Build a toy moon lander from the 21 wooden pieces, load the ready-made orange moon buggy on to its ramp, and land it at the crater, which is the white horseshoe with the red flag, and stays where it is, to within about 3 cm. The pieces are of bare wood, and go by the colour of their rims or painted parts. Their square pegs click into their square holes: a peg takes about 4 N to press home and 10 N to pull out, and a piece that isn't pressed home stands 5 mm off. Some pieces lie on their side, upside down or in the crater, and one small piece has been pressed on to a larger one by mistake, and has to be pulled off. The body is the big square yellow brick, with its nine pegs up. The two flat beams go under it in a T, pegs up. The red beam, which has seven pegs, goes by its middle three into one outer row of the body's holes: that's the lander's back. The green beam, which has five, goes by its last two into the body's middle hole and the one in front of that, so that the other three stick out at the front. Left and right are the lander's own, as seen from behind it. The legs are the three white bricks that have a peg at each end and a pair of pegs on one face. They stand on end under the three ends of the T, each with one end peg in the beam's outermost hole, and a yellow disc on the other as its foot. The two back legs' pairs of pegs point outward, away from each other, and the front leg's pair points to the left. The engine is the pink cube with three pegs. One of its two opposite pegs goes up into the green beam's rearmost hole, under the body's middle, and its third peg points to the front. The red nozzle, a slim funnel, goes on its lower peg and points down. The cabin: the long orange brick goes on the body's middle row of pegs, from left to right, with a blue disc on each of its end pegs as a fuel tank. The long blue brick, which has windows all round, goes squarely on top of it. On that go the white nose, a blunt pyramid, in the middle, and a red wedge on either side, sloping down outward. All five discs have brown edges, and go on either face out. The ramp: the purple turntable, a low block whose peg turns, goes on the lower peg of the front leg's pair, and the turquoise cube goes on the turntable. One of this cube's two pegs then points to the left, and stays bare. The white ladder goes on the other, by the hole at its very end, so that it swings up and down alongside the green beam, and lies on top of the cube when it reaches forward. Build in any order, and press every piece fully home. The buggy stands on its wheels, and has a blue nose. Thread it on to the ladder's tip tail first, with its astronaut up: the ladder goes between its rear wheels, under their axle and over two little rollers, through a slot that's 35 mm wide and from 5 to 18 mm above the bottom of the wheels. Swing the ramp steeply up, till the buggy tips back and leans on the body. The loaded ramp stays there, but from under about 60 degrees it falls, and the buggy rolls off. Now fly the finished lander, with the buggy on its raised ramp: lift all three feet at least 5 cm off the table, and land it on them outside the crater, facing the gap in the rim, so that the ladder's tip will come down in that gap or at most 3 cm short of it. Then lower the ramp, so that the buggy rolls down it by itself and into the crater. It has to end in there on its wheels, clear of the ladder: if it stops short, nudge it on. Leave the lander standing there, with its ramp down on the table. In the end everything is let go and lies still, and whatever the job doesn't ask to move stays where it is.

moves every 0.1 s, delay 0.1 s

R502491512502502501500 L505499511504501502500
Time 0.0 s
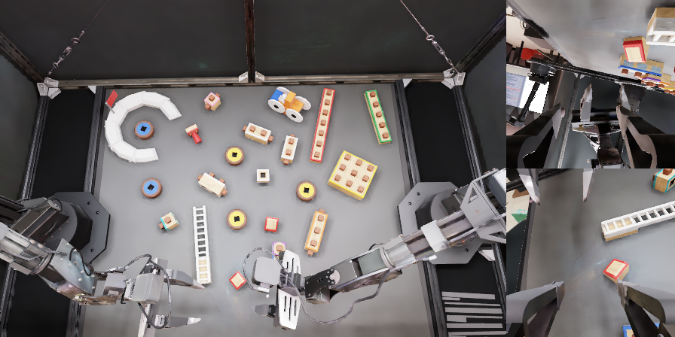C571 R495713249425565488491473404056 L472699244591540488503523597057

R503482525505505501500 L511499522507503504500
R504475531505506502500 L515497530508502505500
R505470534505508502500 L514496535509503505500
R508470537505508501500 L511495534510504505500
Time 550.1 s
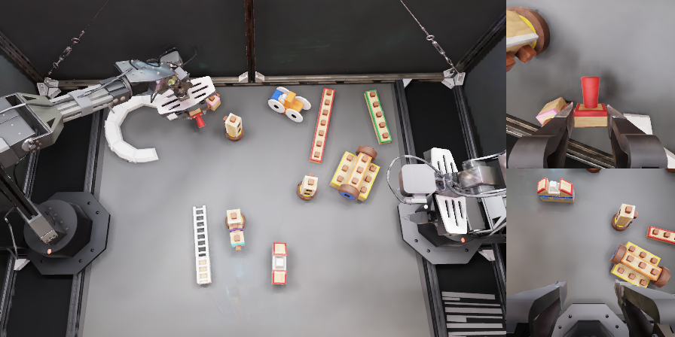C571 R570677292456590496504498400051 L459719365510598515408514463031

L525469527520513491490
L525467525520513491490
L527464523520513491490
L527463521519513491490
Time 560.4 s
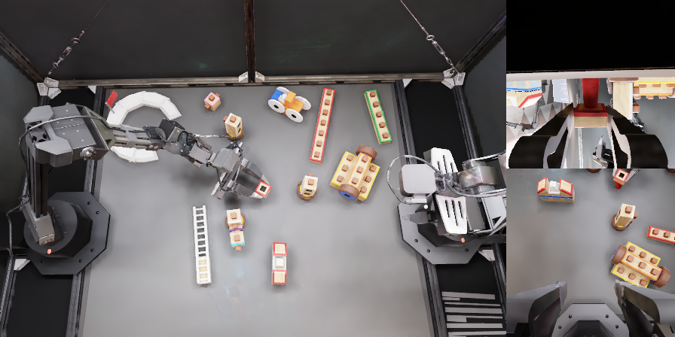C571 R570677292456590496504498400051 L506718309587527458544498590031

L503501505
L502501504
L502501504
L502502505
L502501506
L502502505
L503501505
L503502504
L502501506
L502502505
L502501505
L501501504
L500501503
L500502503
L499503503500499501490
L499505503
L498506503
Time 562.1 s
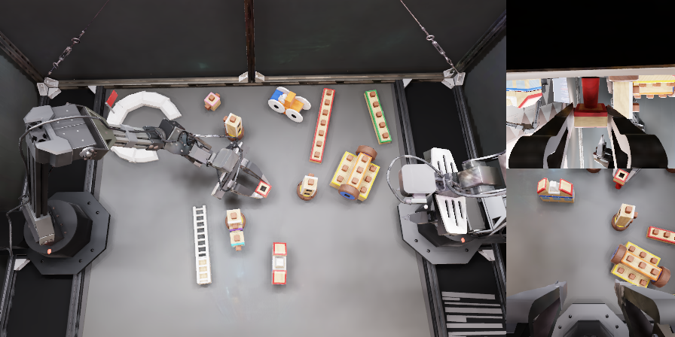C571 R570677292456590496504498400051 L506718309587527458544497590031

L499506504
L499505504
L499505503
L499505504
L499505503
L499505503
L499505504
L498506503
L499505504
L499506502
L499504503
L498506503
L499504504
L501502505
L503500505500500501490
L503500505500500500522
L503499504500500500522
L503500505500499500518
L502500505
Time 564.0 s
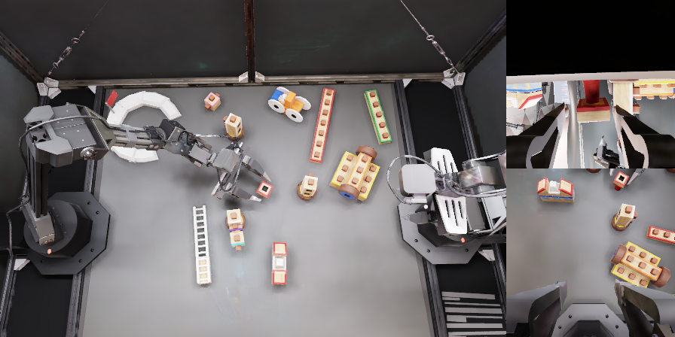C571 R570677292456590496504498400051 L506718309586527458545497589050

L503500506
L502500506
L502501505
L503500505
L502500505
L494493508500499499500
L486486510501499498500
L483475514501499498505
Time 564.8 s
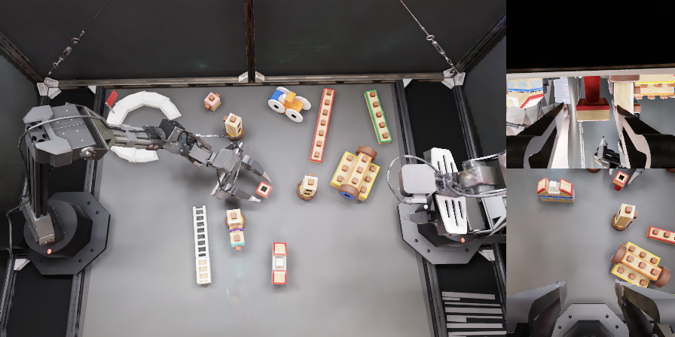C571 R570677292456590496504498400051 L505717309586527457545497589051

L484467518502498497505
L491461518502497495500
L497458517503496492500
L502457518505494489500
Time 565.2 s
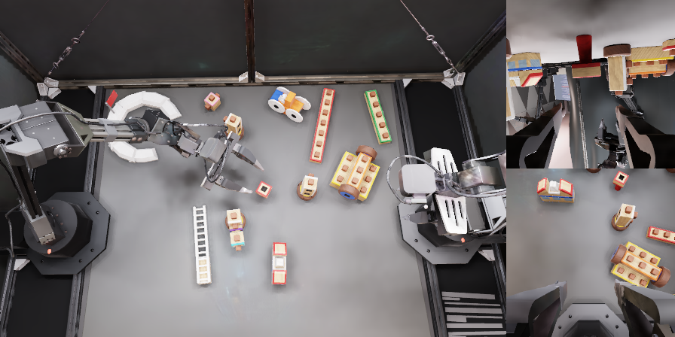C571 R570677292456590496504498400051 L500707312588525459544493590055

L505455519506493487500
L508451523508492484500
L509450525508492482500
L508449526509491481500
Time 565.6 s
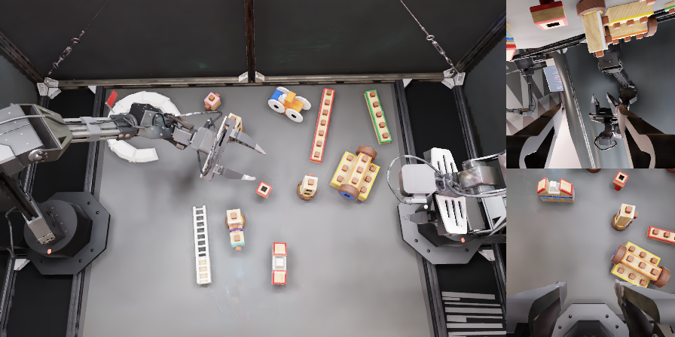C571 R570677292456590496504498400051 L502690317593512466536478591055

L507449526509490481500
L504447525509490482500
L502449525509490482500
L500447525510489482500
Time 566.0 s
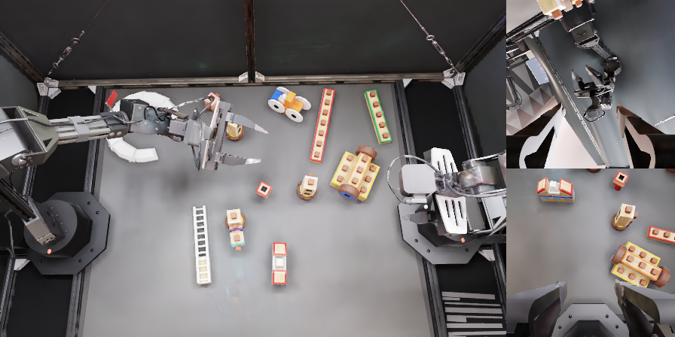C571 R570677292456590496504498400051 L503676322597498475523463590055

L498448526509489482500
L495448526508488483500
L493447524509488483500
L491448525509487483500
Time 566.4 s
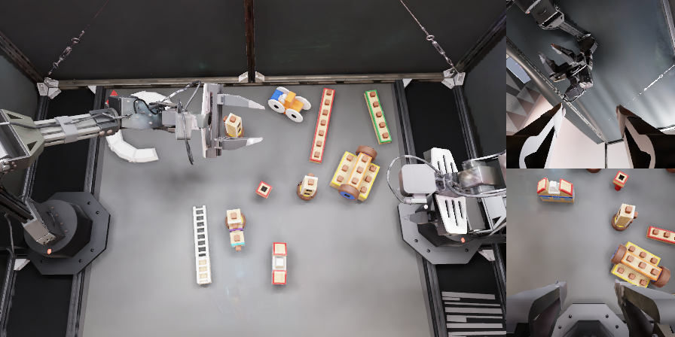C571 R570677292456590496504498400051 L502658328597479486501448585055

L490450525508487483500
L488452525507487484500
L487455525506487485500
L486467527503486489500
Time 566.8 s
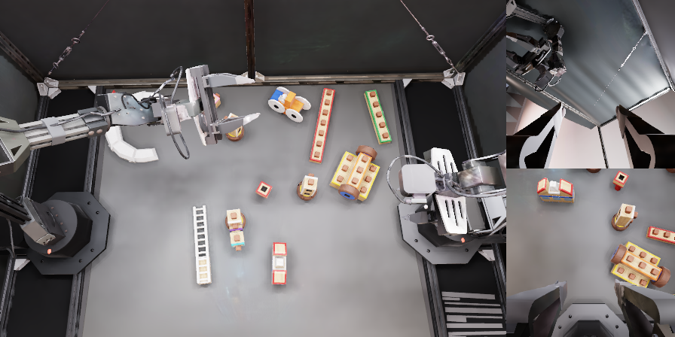C571 R570677292456590496504498400051 L498643334593463496479441578055

L487479529500486493500
L492500533494486498500
L495516537490486502500
L496528538487486505500
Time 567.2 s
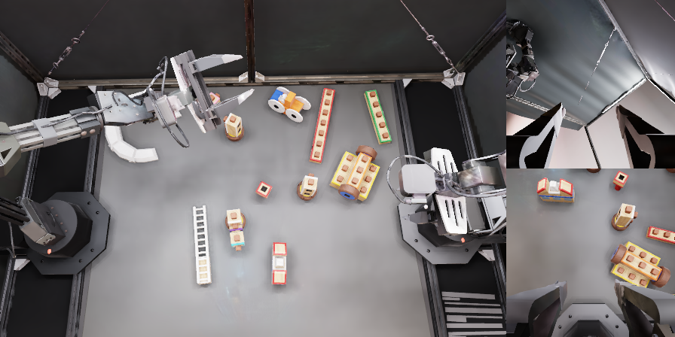C571 R570677292456590496504498400051 L494636341589455510463443573055

L496536539485487507500
L497529530489491506500
L496530528488491506500
L496536528486490507500
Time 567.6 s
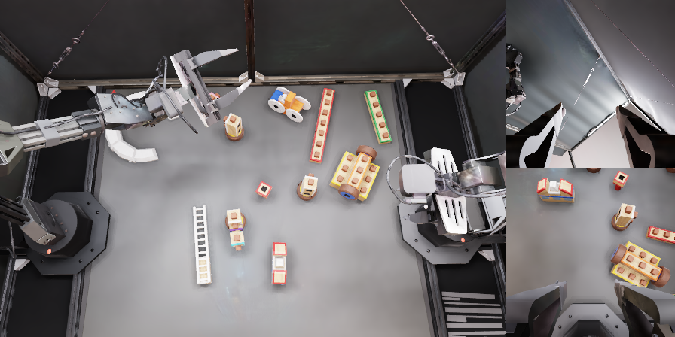C571 R570677292456590496504498400051 L493644350589462527456451575055

L496532524489491506500
L495532523489492506500
L493538525487491507500
L493534522488492506500
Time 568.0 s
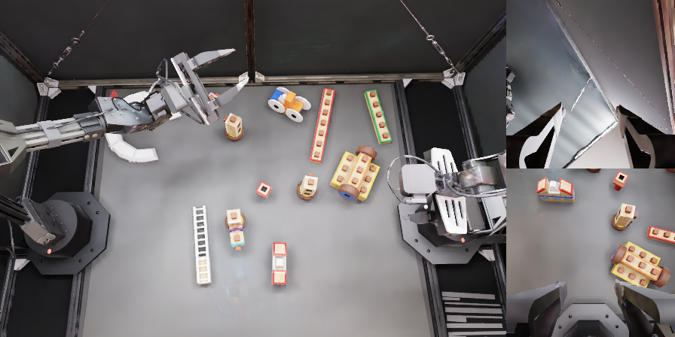C571 R570677292456590496504498400051 L491653357587472540452458577055

L491535521487491506500
L489541522486491507500
L491534519489492506500
L489537518488492506500
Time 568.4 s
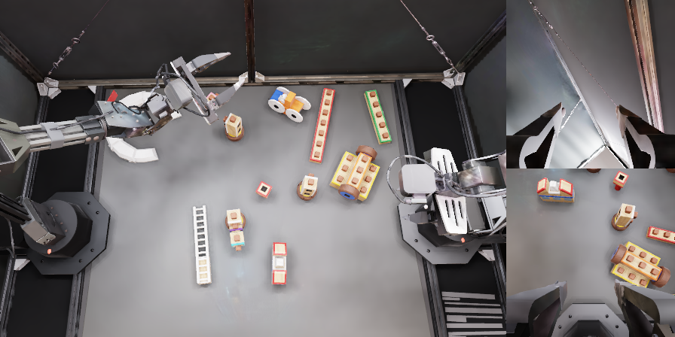C571 R570677292456590496504498400051 L488663362584483551447466578055

L487540518487491506500
L489537516489492506500
L487537515488492506500
L484542514486491507500
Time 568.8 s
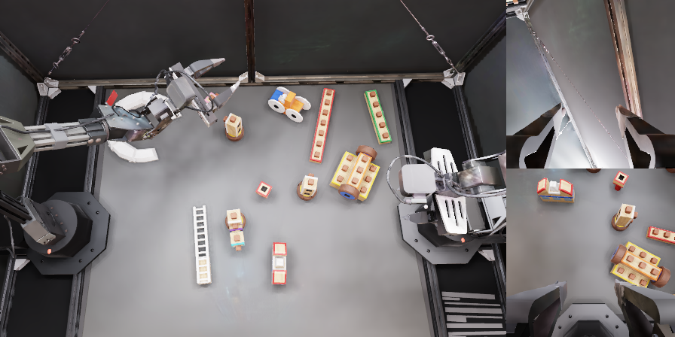C571 R570677292456590496504498400051 L485673366580495560441474577055

L486537512488493506500
L485538511488492507500
L482541511487491507500
L484536509488492506500
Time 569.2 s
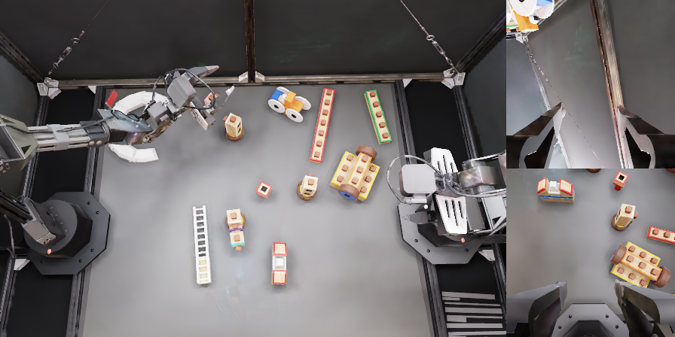C571 R570677292456590496504498400051 L480684369575508566436481575055

L482538507487492506500
L480541505486492507500
L482538505488493506500
L480538503488493506500
